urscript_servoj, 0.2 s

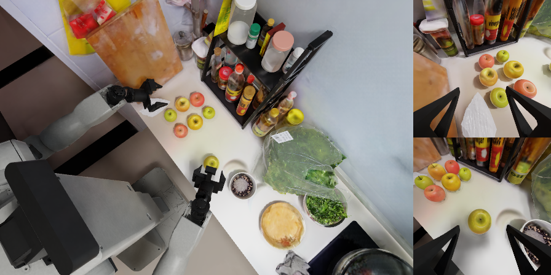R joints 21 -18 19 125 1 -47 15, 413 -55 121, 63 46 -62, 59 -81 1, 89. L joints -29 27 16 -121 16 38 24, 446 351 154, 77 -28 -58, -36 -93 -2, 89. Camera 341 -112 1110, 14 18 -97, 79 -62 0
servoj([0.3625, -0.3149, 0.3253, 2.1788, 0.0184, -0.8184, 0.2665]) # right
rq_move(2) # right
servoj([-0.5140, 0.4748, 0.2758, -2.1178, 0.2755, 0.6617, 0.4242]) # left
rq_move(3) # left

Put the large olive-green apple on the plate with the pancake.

servoj([0.3360, -0.3145, 0.3536, 2.1372, 0.0223, -0.8098, 0.2773]) # right
servoj([-0.5177, 0.4697, 0.2742, -2.1183, 0.2878, 0.6597, 0.4320]) # left
